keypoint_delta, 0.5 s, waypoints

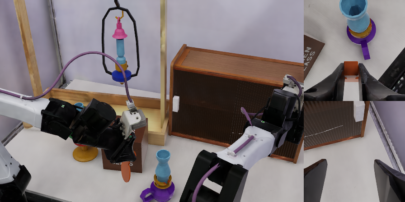R 386 629 806, 55 34 77, 81 0 -58, 60. L -59 675 742, 75 55 38, 36 14 -92, 15. Camera 884, 0 55 83, 100 0 0

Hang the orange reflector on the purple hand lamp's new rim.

R500500500496500503504500497 L535505489507444552510454520
